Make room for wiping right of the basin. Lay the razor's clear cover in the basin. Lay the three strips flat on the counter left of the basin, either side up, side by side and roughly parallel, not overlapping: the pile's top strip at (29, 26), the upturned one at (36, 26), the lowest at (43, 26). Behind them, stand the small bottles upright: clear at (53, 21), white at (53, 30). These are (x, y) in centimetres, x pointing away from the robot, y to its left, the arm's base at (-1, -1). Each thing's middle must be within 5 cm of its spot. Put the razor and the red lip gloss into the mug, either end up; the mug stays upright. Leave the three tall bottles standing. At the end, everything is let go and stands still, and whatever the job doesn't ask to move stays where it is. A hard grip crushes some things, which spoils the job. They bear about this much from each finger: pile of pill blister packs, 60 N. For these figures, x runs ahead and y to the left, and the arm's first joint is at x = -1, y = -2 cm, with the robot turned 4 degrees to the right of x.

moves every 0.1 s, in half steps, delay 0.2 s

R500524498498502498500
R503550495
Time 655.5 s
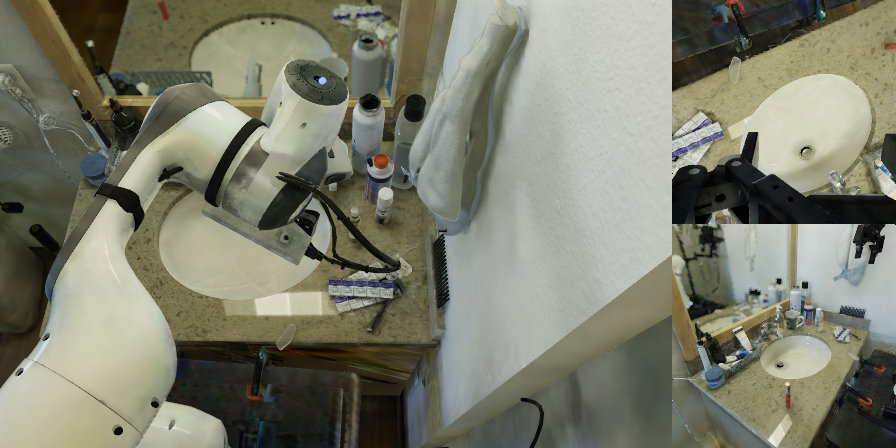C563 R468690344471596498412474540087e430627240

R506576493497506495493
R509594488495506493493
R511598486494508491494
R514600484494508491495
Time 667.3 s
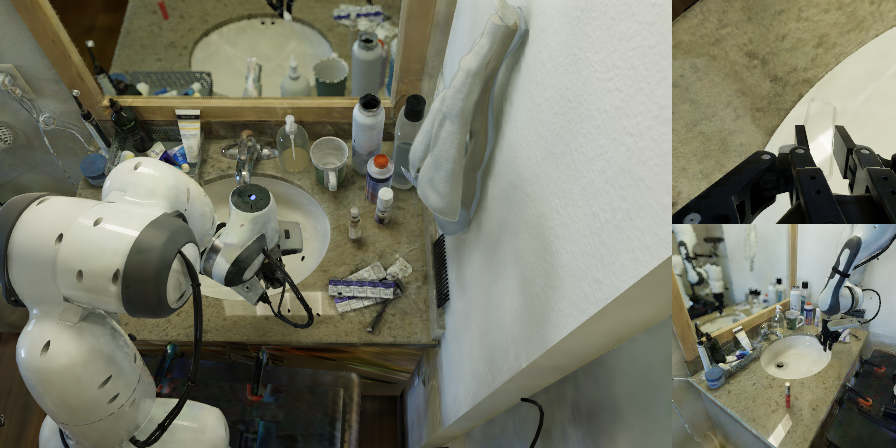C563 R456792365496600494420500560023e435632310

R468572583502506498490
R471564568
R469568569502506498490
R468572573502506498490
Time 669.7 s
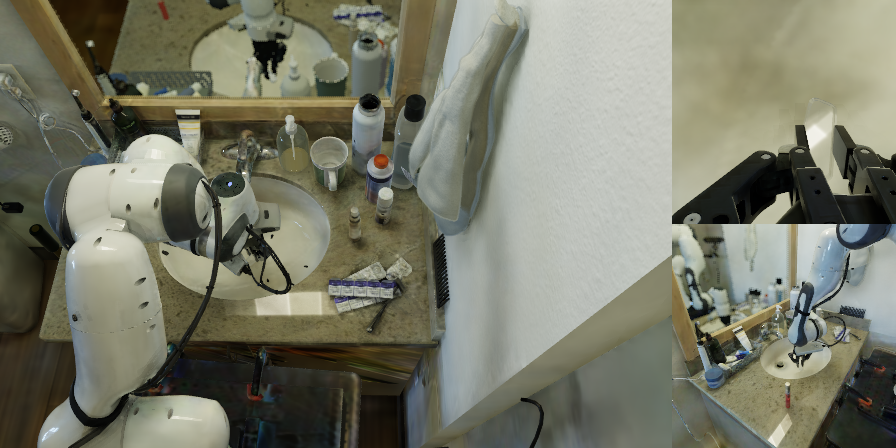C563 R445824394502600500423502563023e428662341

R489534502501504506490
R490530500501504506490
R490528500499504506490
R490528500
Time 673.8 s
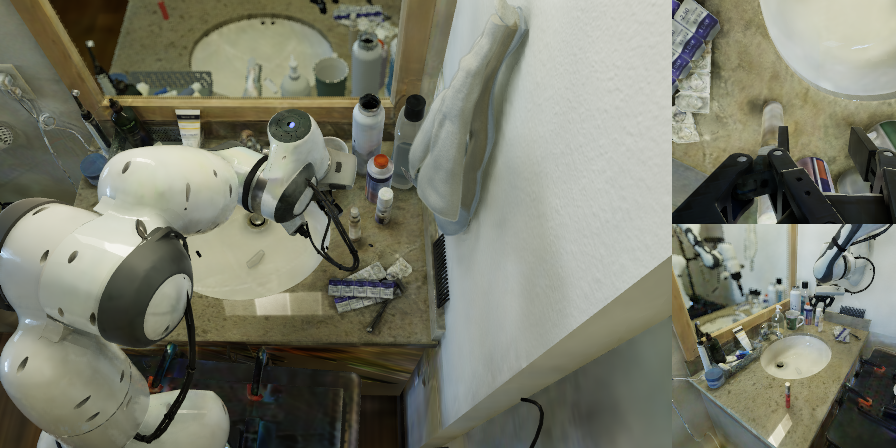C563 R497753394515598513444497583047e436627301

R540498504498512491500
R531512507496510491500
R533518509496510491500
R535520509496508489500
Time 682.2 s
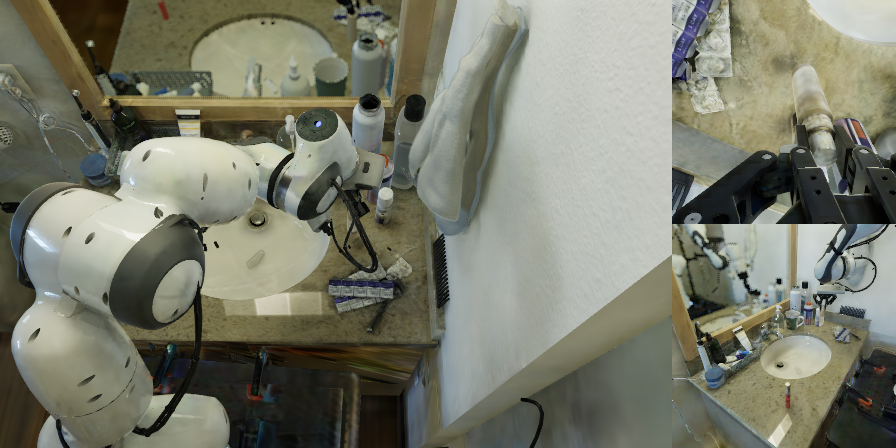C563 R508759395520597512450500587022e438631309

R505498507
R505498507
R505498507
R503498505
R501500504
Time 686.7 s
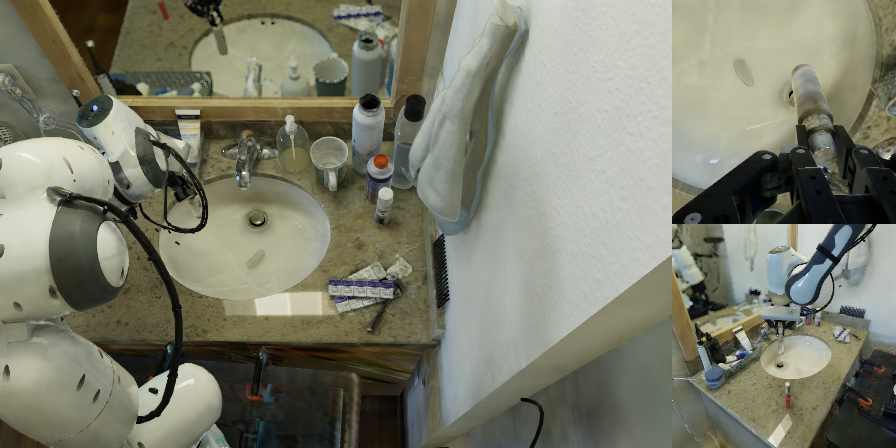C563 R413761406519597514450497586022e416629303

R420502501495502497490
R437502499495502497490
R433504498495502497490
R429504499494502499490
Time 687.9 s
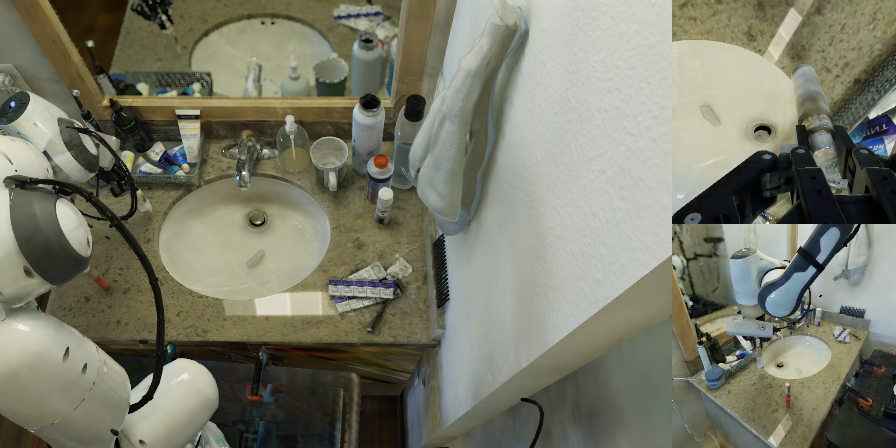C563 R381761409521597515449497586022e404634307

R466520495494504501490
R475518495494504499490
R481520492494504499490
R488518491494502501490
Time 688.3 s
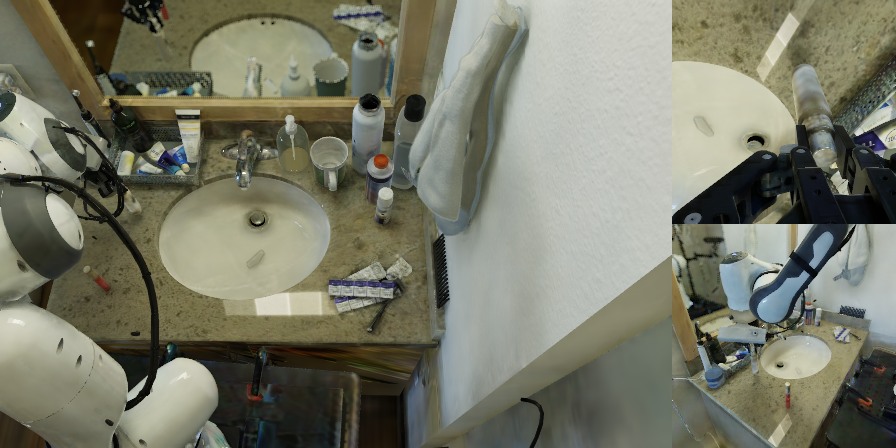C563 R375764410521597515449498586022e401636309

R492520490494502501490
R494520491494502501490
R493520492
R493520494
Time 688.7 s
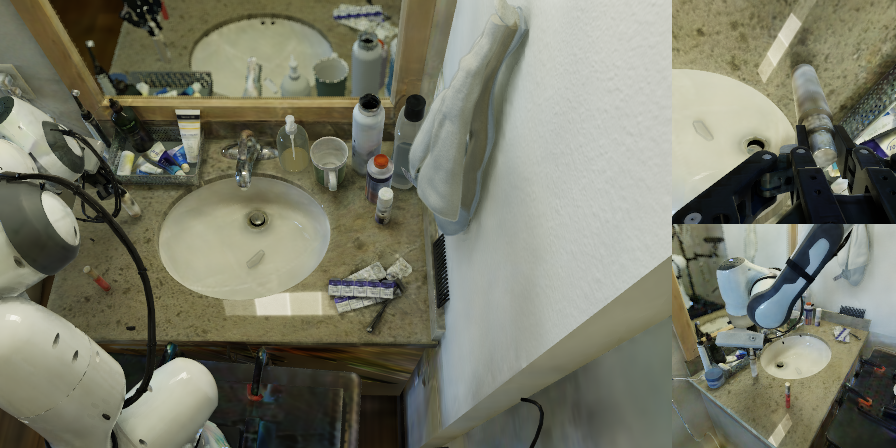C563 R375767410522597514449499586022e399638310

R493514494
R493508494
R491504496
R491500494
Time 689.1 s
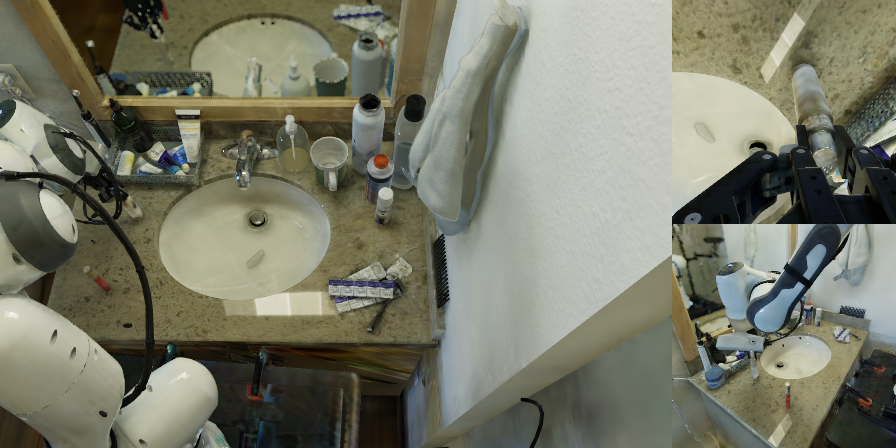C563 R375769409523596513449500586022e398639311

R491500494
R493500494
R495500495
R497500495
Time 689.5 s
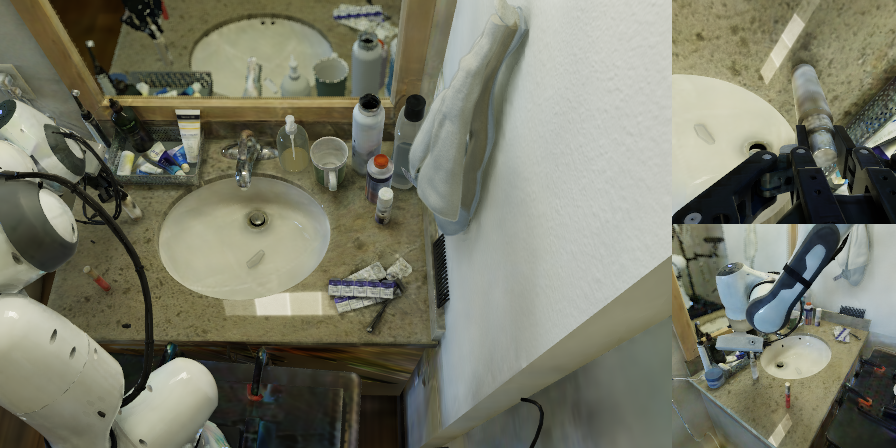C563 R374769409522597513450500587022e398639311

hold
hold
hold
hold
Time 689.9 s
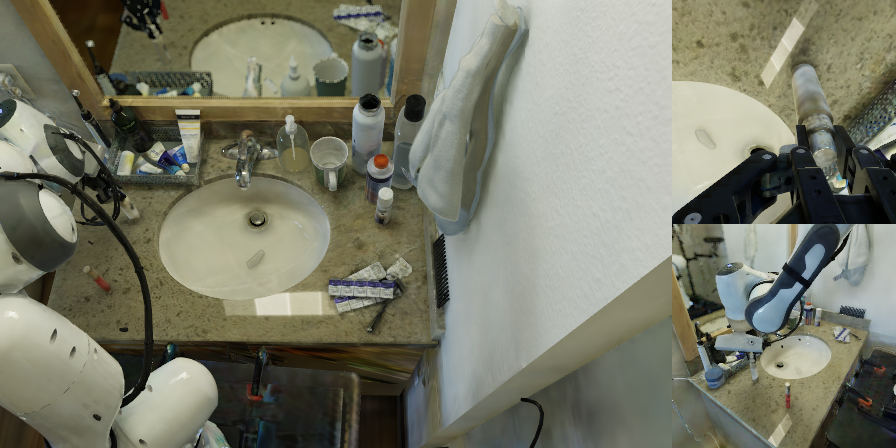C563 R373769409521597512451500587022e398639311

R502500498500498500538
R504500499500500500538
R504500499500500500537
R504500499500500500528
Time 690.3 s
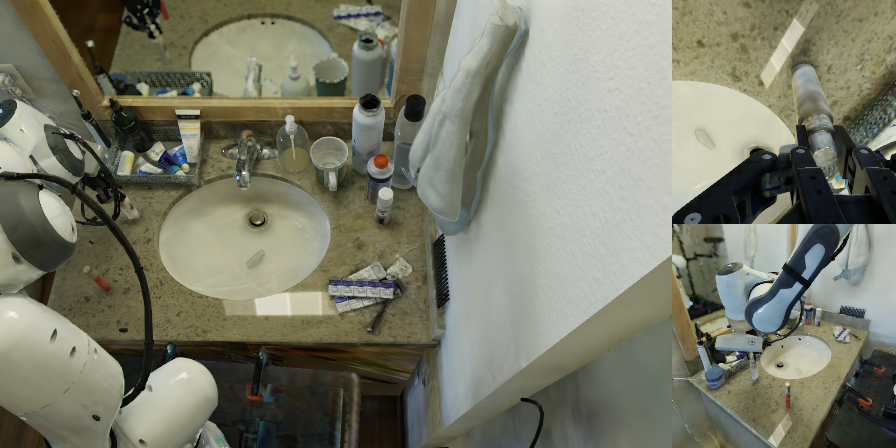C563 R373769409521597512450500587036e398639311

R502500498500500500519
R502500498500500500509
hold
hold
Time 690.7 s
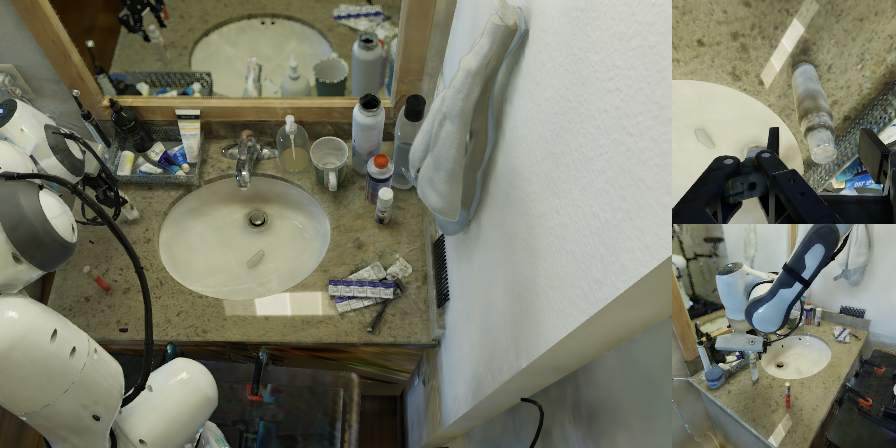C563 R373769409521597512450500587060e398638311

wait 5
R500470498
R500442498
R529412498
R559390500501500496500
R586412500503500495500
R603444495504500493500
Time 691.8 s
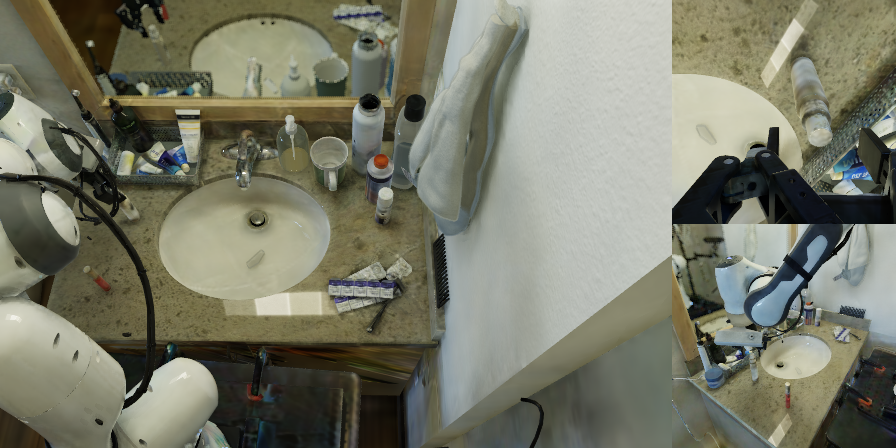C563 R377760410521597512450500587060e402635308

R608478490504500493500
R583496487502500492500
R577500492504498493500
R577498496506496493500
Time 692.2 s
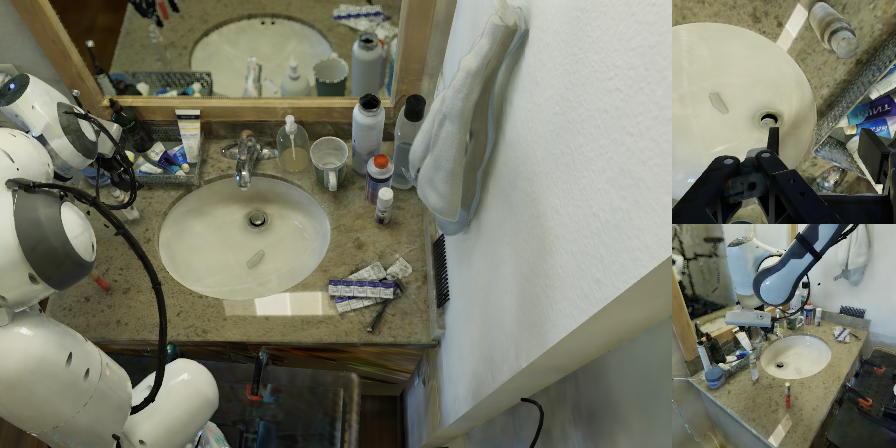C563 R391755410524596512452501588060e408632305

R588496500508496493500
R574494499507496495500
R576492500507496497500
R578492500507496497500
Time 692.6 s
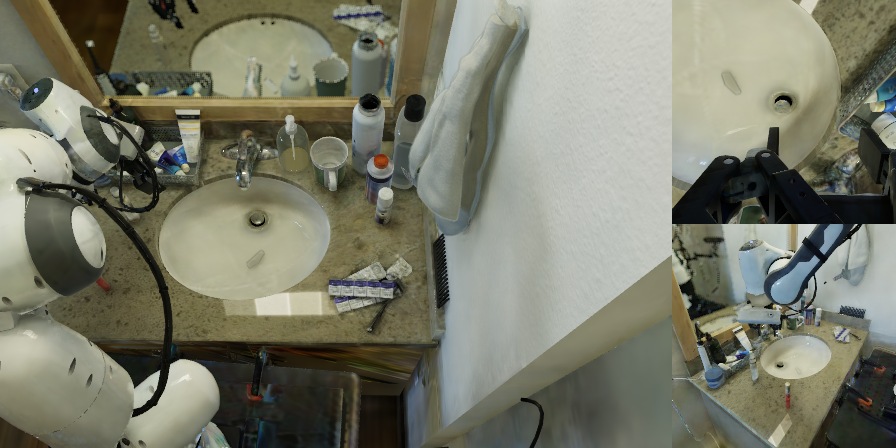C563 R403756410527595513452502588060e411631305

R588494500507496495500
R571494501507498495500
R574494499507498495500
R576492500507496495500
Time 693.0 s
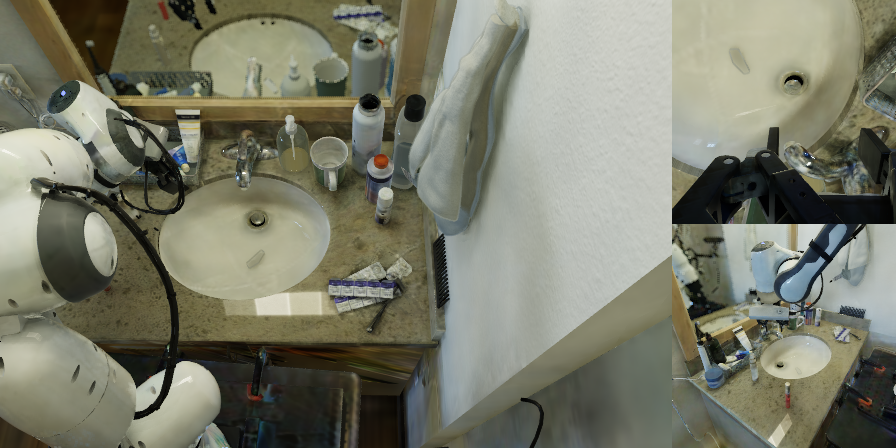C563 R415757411529595514452502588060e414630304

R585494502507496495500
R569492500507496497500
R573492501507496497500
R575492502507496495500
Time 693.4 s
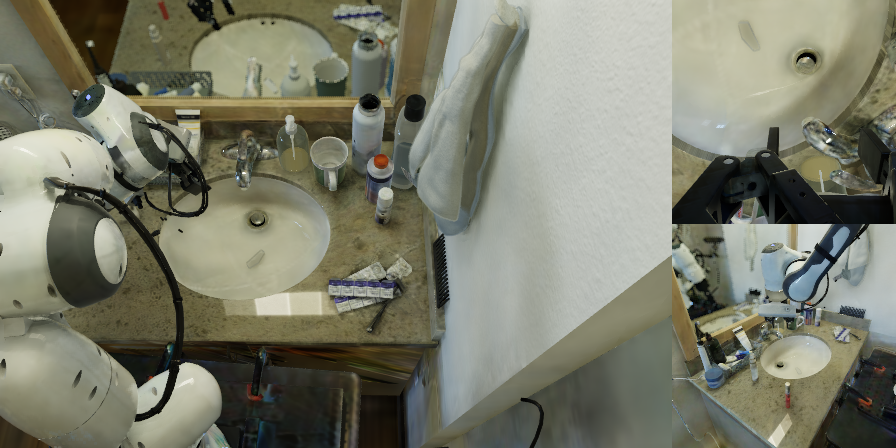C563 R428757411531594515452501588060e417629304

R585492502505496495500
R569494502505496495500
R571494503505496495500
R575494504507496495500
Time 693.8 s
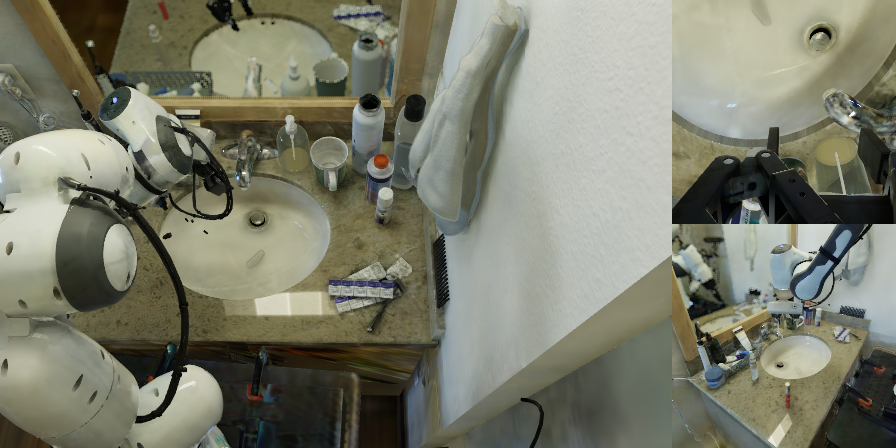C563 R440757411533593516453502588060e420629305

R585496504507496495500
R571496505507496495500
R574498506505496495500
R576498508505494495500
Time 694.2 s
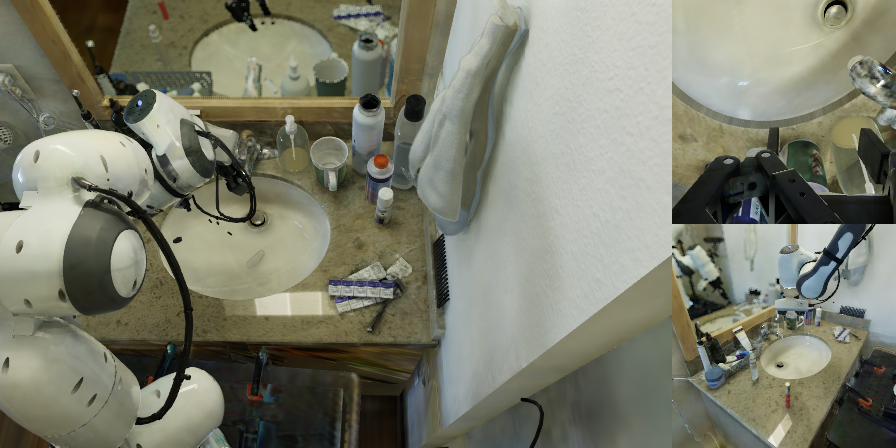C563 R452757411535592517453501588060e422629305

R586500510506494493500
R572502509506496493500
R576504510506496493500
R580506511506496493500
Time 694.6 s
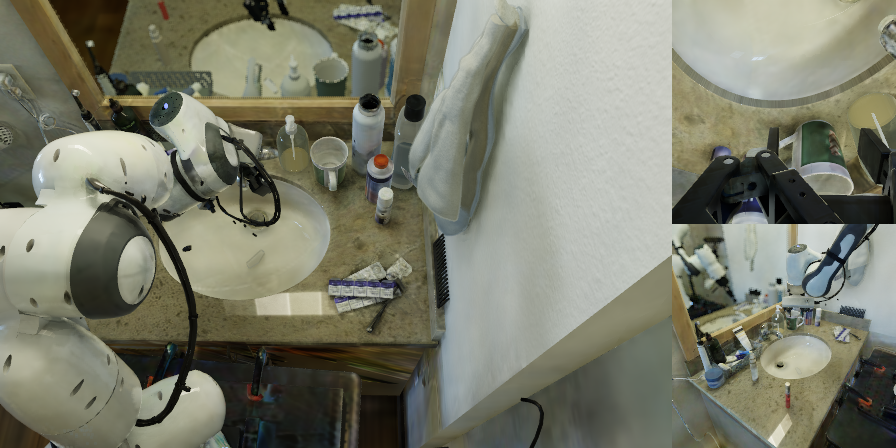C563 R463756411536591519453500588060e425629306

R589506513506496491500
R575506512504496491500
R577504512504496491495
R581504513504494491495
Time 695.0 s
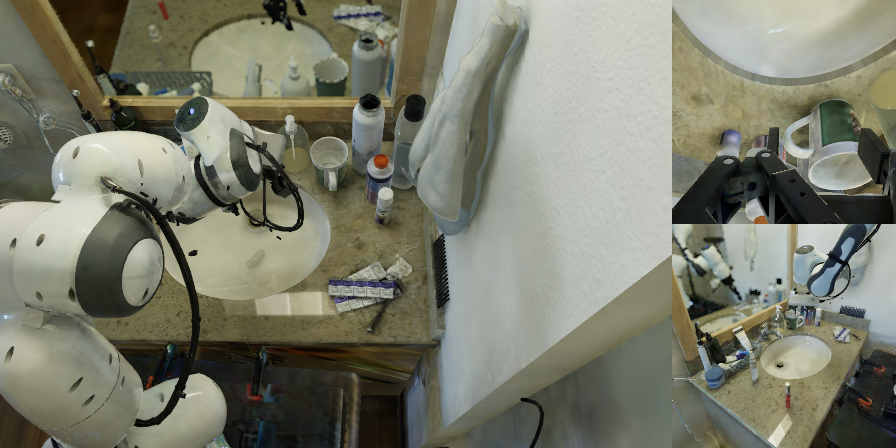C563 R474757410537591520453500588060e427630308

R593502516504494489500
R580500517504496491500
R583500514504496491500
R585500512504496491500
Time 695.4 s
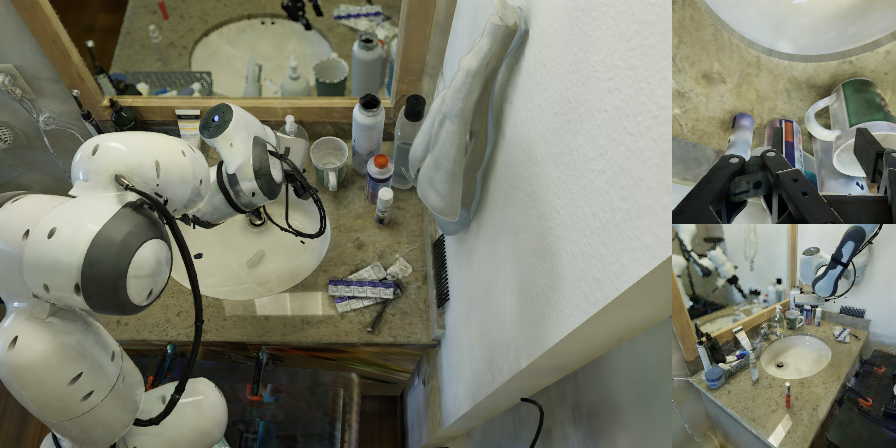C563 R486758409539590521453500588054e429631310

R592502509506496489500
R577502512504496491500
R578504506504496491500
R576502506504496491500
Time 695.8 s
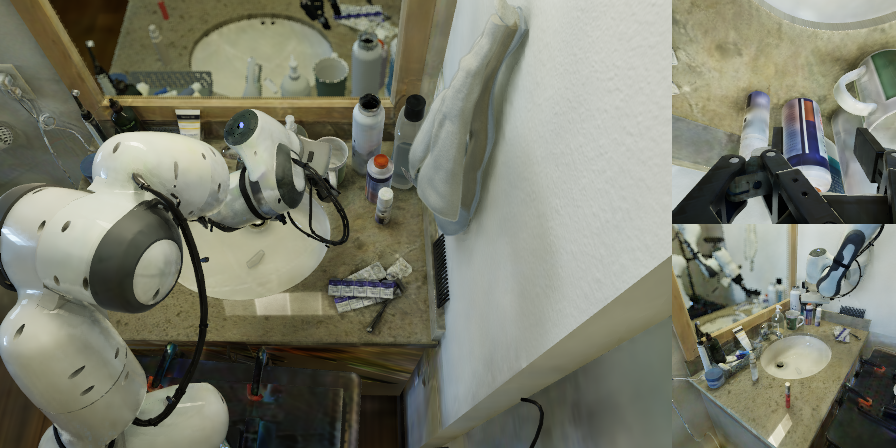C563 R498758408541588522453500588054e432632312

R574502506504496491500
R571502505504496493500
R553500509504496493500
R543500511503496495500
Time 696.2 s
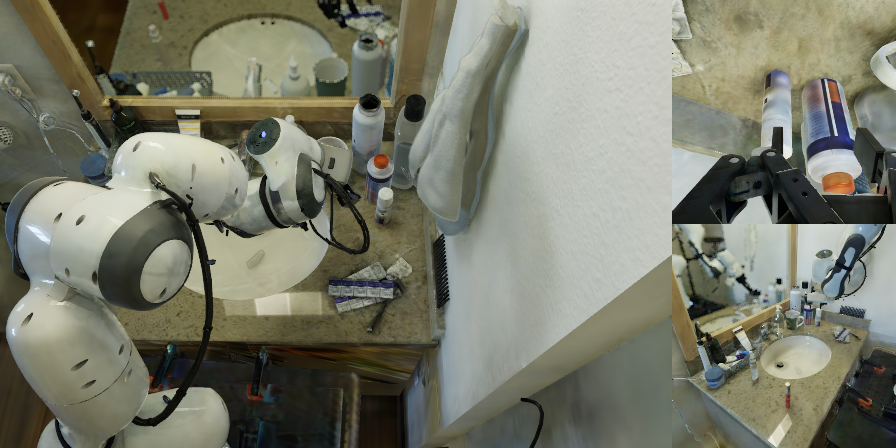C563 R509759405544587523453500588054e434634314

R534500513503496495500
R530502513503496495500
R526502512503496495500
R526502514501496494500
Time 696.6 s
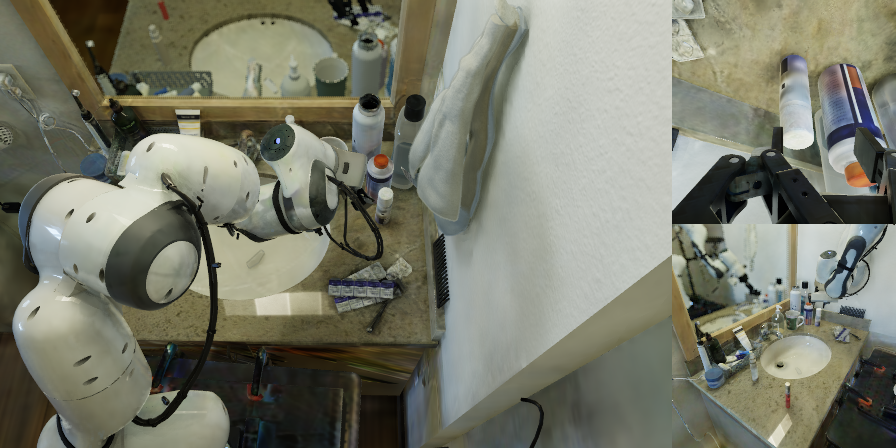C563 R514759404545586524453500588054e436635315

R524500513501496496500
R526500514501496496500
R526500514503496497500
R517500514
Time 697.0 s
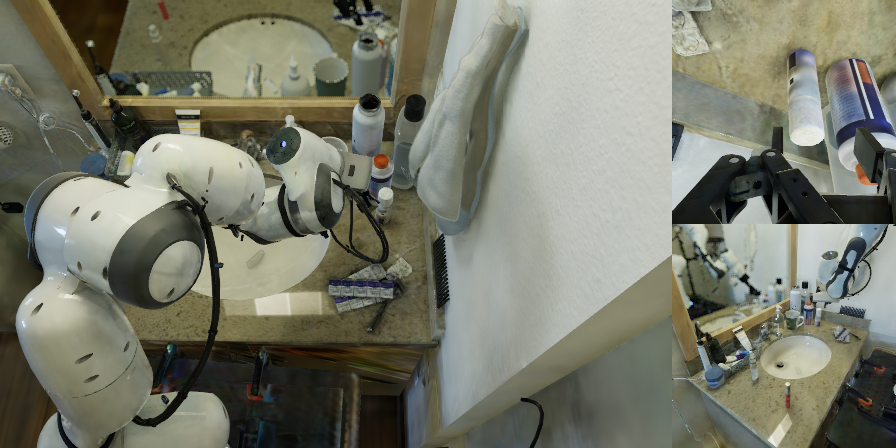C563 R518759403545586524453500588054e437635316

R511502517
R504502519
R502502521
R502502521
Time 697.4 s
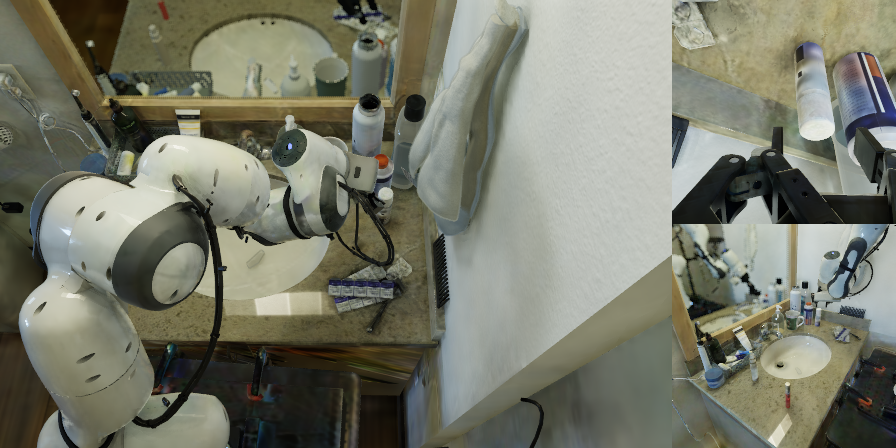C563 R519759402546586524453500588054e438635316

R504500519
R505502515
R504502511
R503502507
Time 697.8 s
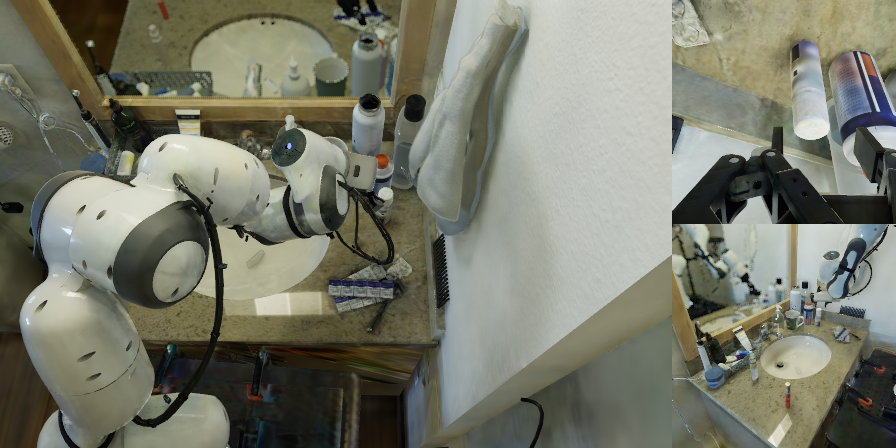C563 R519759404546585526452500588054e438636317

hold
hold
hold
hold
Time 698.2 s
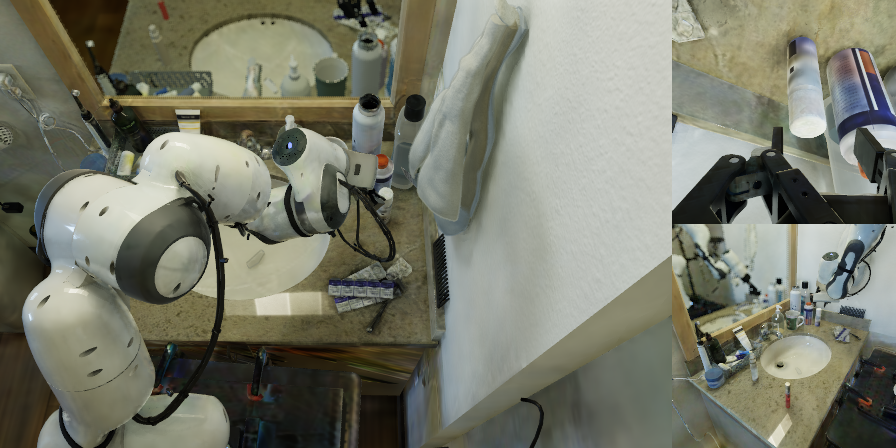C563 R519759405546585526451500587054e438637318

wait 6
R511520504
R521538508
R526544512
R532548515
R529546518
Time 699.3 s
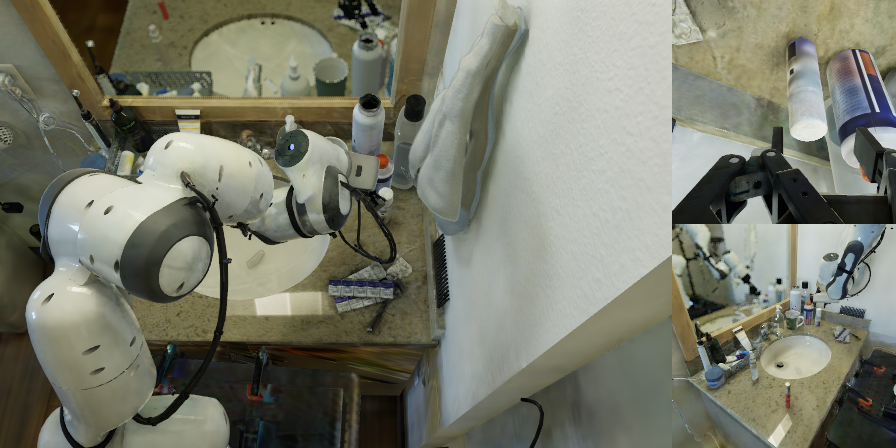C563 R521762405545585526452499588054e439638319

R527542518
R523536517
R519530516
R517524514
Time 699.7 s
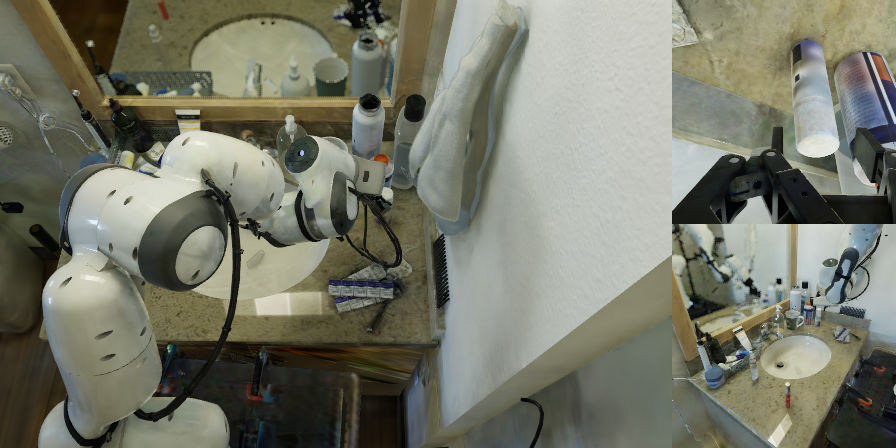C563 R524768406546585526452499588054e442642323

R516522514
R514522511
R514522511
R512520511
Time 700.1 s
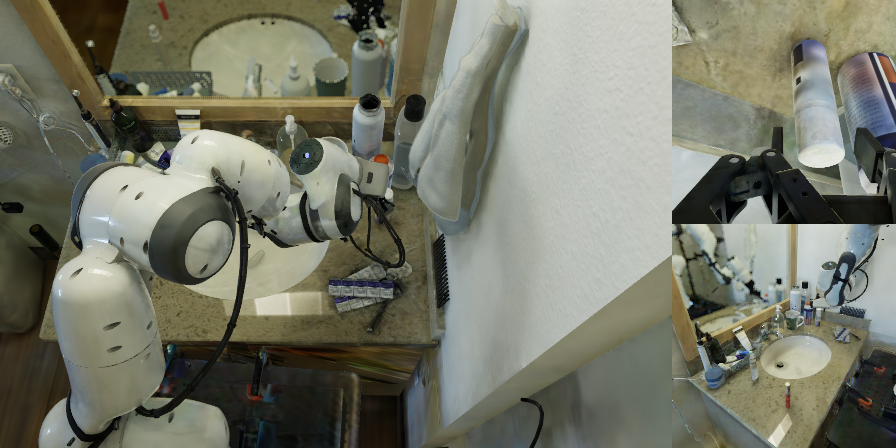C563 R526770407546585526452499588054e443644326

R510514508
R507510508
R505506507
R503506507
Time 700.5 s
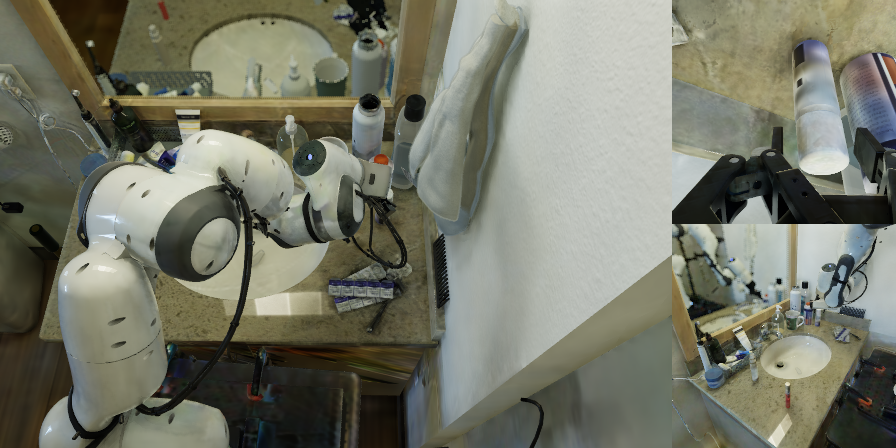C563 R527772408546585526452499588054e444646327

R503506505
R503506503
R503504503
hold
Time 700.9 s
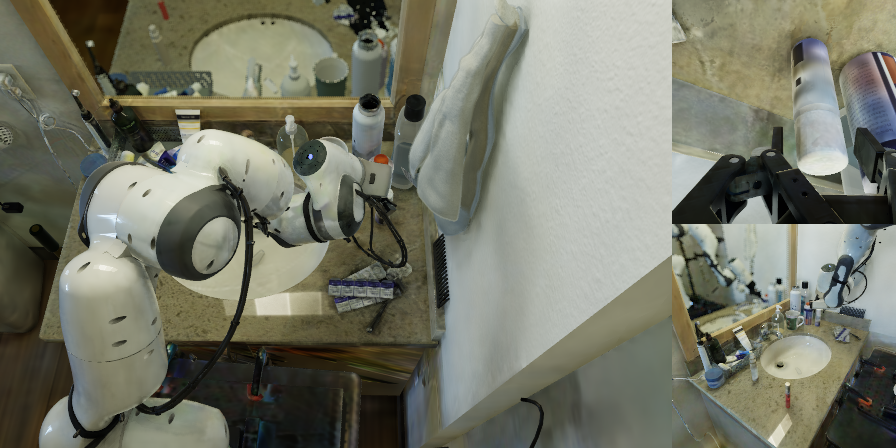C563 R527773408546585526452500588054e444646328

hold
hold
hold
hold
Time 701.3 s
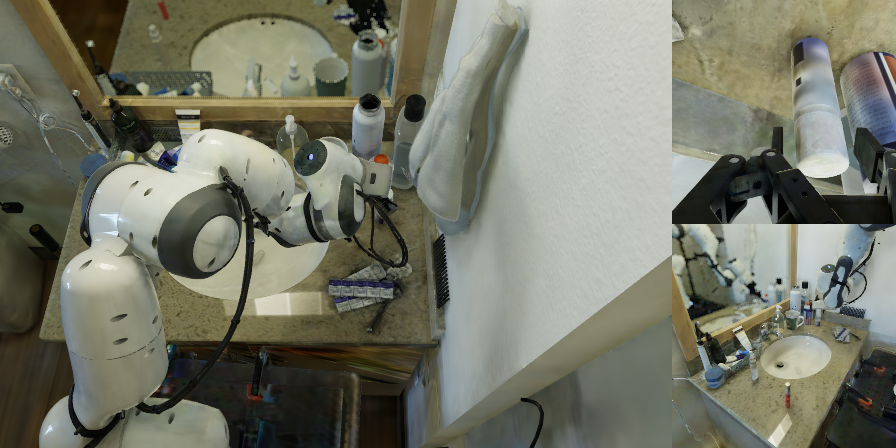C563 R527773409546585526451500587054e444647328

R498500500500500500460
R498500500500500500460
R498500500500500500460
R498500498500500500460
R498500498500500500465
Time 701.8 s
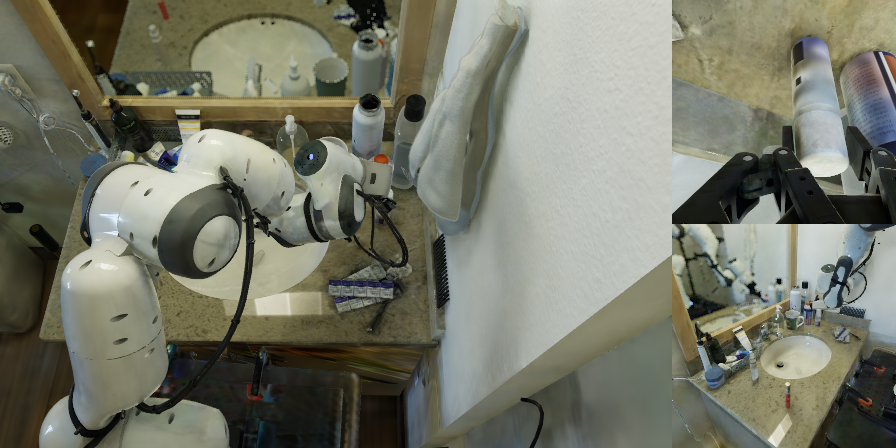C563 R527773409546585526451500587034e444647328

R498500498500500500465
R498500498500500500465
hold
hold
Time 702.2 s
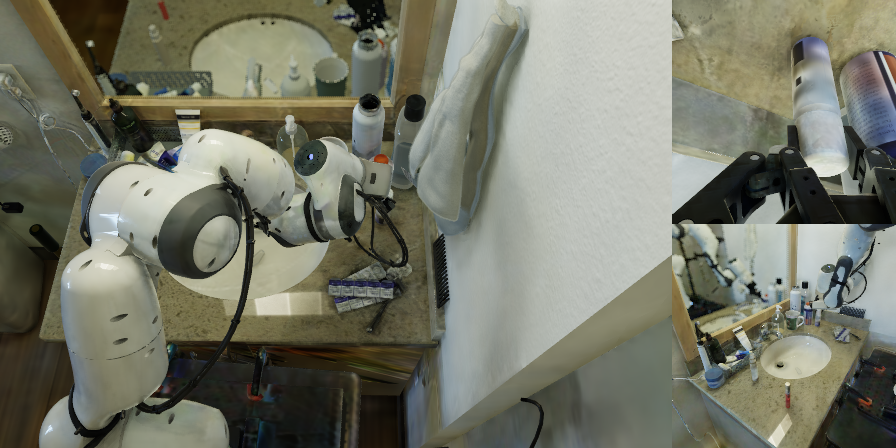C563 R527773409546585526451500587034e444646328

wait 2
R495480497
R491460494
R484440490
R477424485
R478436479
R479456475
R485474474494502501490
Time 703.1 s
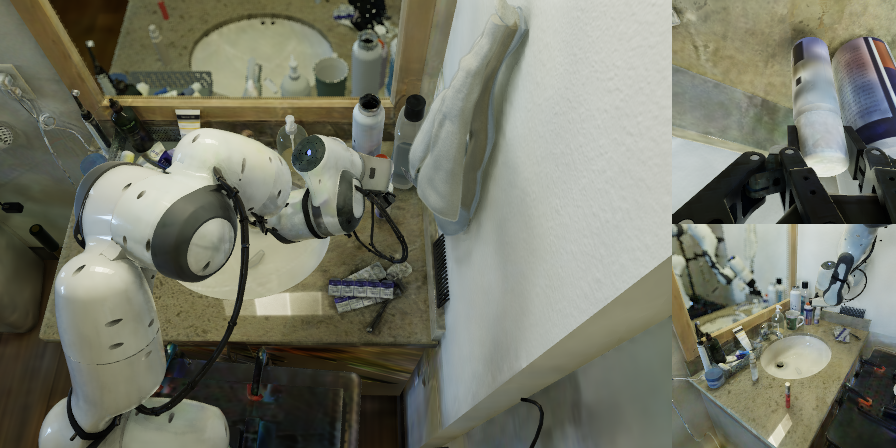C563 R526765410547584528451498587034e443644326

R489486475494502501490
R492488480494502501490
R492488482
R493486486
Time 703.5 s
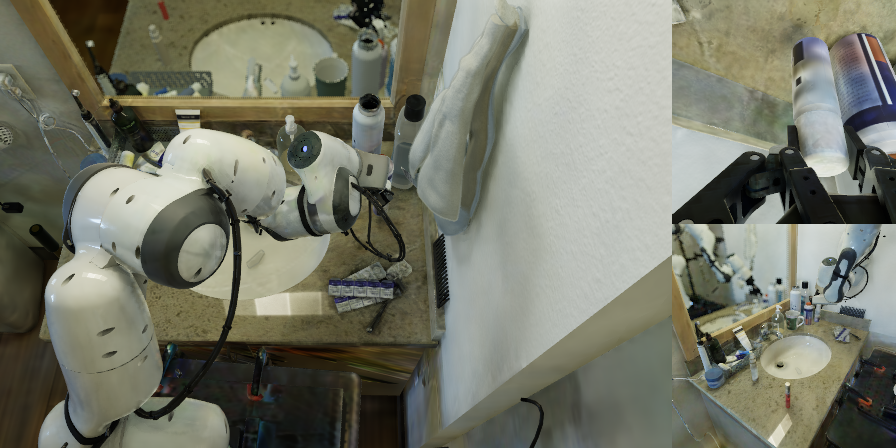C563 R525764409547584527451499587034e441641323

R494488489
R497492493
R499496496
hold
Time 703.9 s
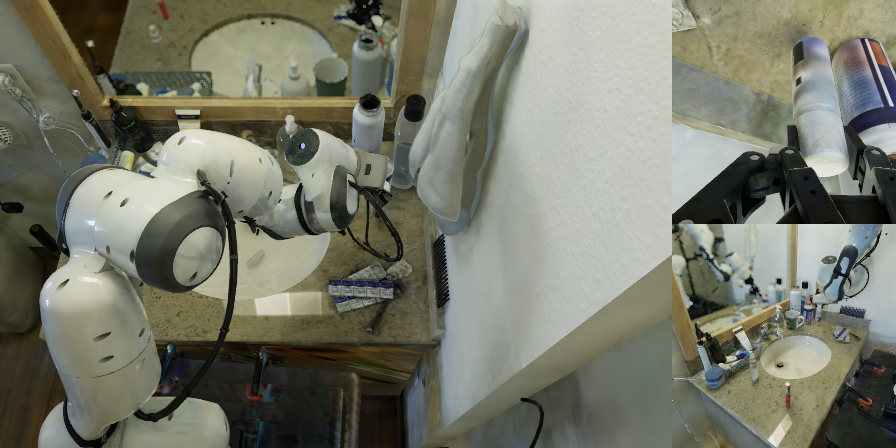C563 R524763407546585526452500588034e441640322

R502502502
R503504503
R503504505
R503504505
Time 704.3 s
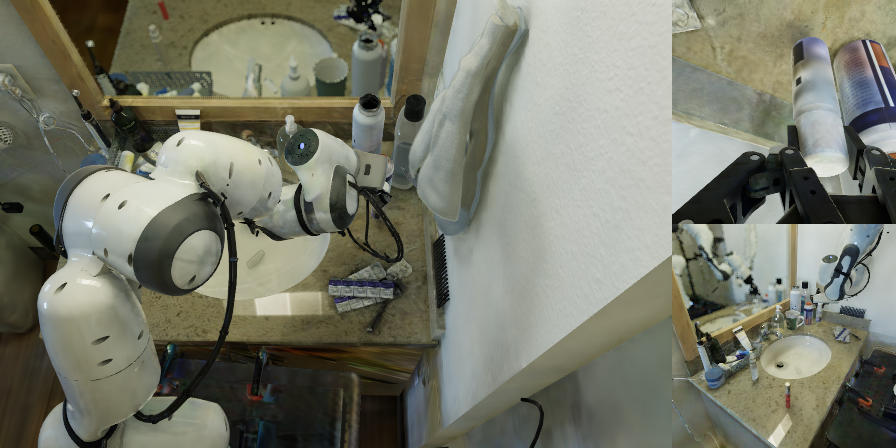C563 R524762407546585525451500587034e441639320

R503504505
R503504505
R503504505
R503504505
R501474504
R499446504
R497398503
R492358500
R470336498
R448332493
R422376490
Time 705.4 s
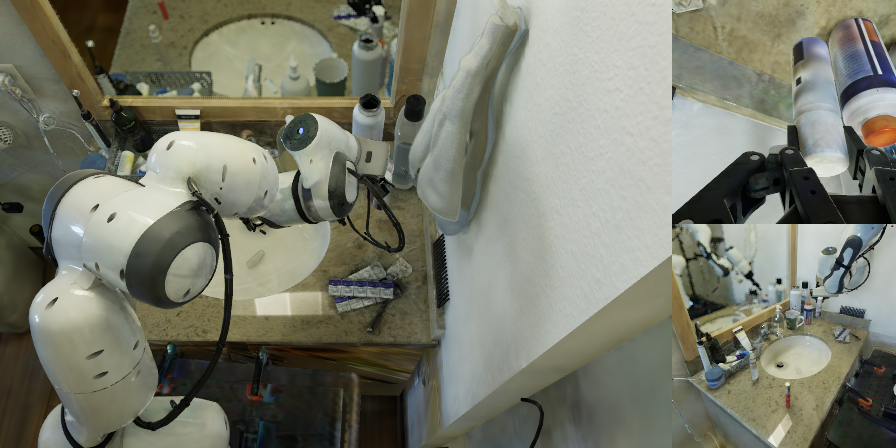C563 R525748409548584525453501588034e440634313

R402422487
R393464485
R413490484
R415500484
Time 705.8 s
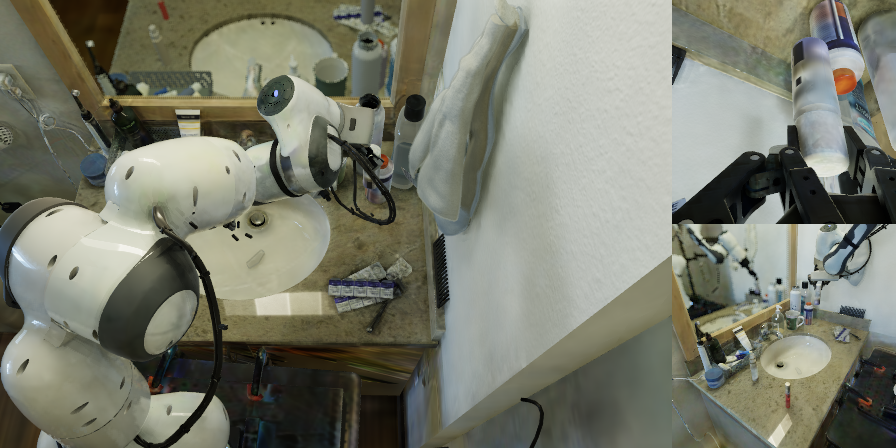C563 R514731409548584526451502587034e438627300

R415500486
R402498487
R416496490
R412494490
